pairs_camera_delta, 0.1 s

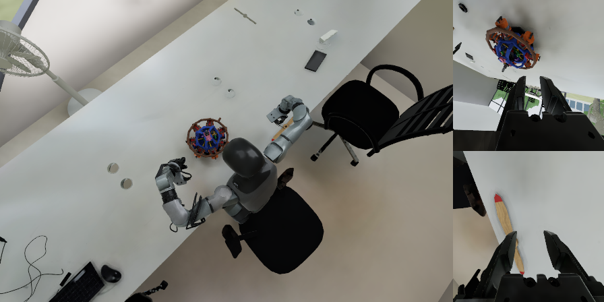R 277 -171 1273, -16 41 90, -55 -79 27, 44. L -214 39 1072, 17 -38 91, -93 24 27, 22. Camera 1235, -1 -30 -95

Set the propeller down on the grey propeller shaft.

R: position x=+50 y=+11 z=+11 rotation rx=+5.6 ry=+3.3 rz=-9.4 grip=+1 | L: position x=-4 y=+2 z=+1 rotation rx=-0.3 ry=-0.2 rz=-0.7 grip=+1
